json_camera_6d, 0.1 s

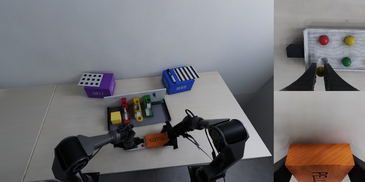R 168 294 852, -47 60 65, 15 78 -61, 72. L -40 325 806, 3 62 78, 99 -14 7, 12. Camera 874, -3 -62 -79
{"right": {"position": [0.168, 0.294, 0.852], "rotation": [0.867, 0.190, 0.460, 0.152, 0.779, -0.609], "gripper": 0.072}, "left": {"position": [-0.040, 0.325, 0.806], "rotation": [-0.152, -0.769, 0.621, 0.988, -0.136, 0.074], "gripper": 0.012}}

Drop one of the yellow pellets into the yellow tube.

{"right": {"position": [0.169, 0.291, 0.854], "rotation": [0.876, 0.219, 0.431, 0.110, 0.778, -0.619], "gripper": 0.043}, "left": {"position": [-0.039, 0.316, 0.801], "rotation": [-0.157, -0.776, 0.610, 0.987, -0.143, 0.072], "gripper": 0.008}}
